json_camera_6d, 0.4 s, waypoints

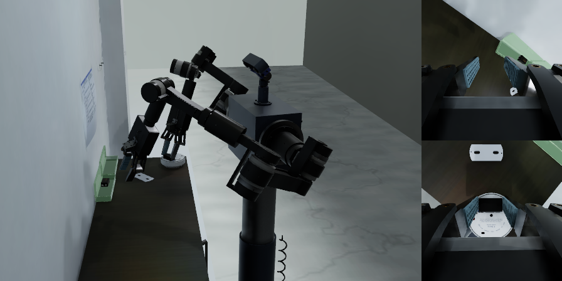R -171 54 1998, -29 96 2, -72 -24 65, 44. L -283 107 1648, -42 78 46, -48 -62 61, 47. Base. Head 0 40. Camera 793, 0 -94 -34
{"right": {"position": [-0.171, 0.054, 1.998], "rotation": [-0.626, -0.175, -0.760, -0.722, -0.237, 0.650], "gripper": 0.044}, "left": {"position": [-0.283, 0.107, 1.648], "rotation": [-0.769, -0.032, -0.639, -0.483, -0.625, 0.613], "gripper": 0.047}, "base": [0.000, 0.000, 0.000], "head": [0.000, 0.697]}

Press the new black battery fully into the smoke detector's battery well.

{"right": {"position": [-0.170, 0.056, 1.999], "rotation": [-0.627, -0.173, -0.759, -0.722, -0.236, 0.650], "gripper": 0.038}, "left": {"position": [-0.283, 0.107, 1.648], "rotation": [-0.769, -0.032, -0.639, -0.483, -0.625, 0.614], "gripper": 0.049}, "base": [0.000, 0.000, 0.000], "head": [0.000, 0.696]}
